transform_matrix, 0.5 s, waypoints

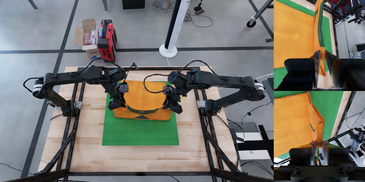R -28 -134 234, -37 55 -75, -90 1 44, 12. L -16 84 234, -44 -47 -77, -88 6 47, 12. Camera -259 9 931, 42 1 -91, 0 -100 -1
right matrix: -0.252 -0.896 -0.366 -0.028 -0.838 0.013 0.546 -0.134 -0.484 0.445 -0.754 0.234; gripper: 0.012
left matrix: 0.175 -0.882 -0.437 -0.016 -0.882 0.057 -0.468 0.084 0.438 0.467 -0.768 0.234; gripper: 0.012

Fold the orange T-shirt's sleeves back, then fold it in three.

right matrix: -0.318 -0.847 -0.426 0.001 -0.830 0.032 0.556 -0.135 -0.458 0.531 -0.713 0.223; gripper: 0.000
left matrix: 0.226 -0.836 -0.501 0.011 -0.880 0.046 -0.473 0.083 0.418 0.547 -0.725 0.223; gripper: 0.000
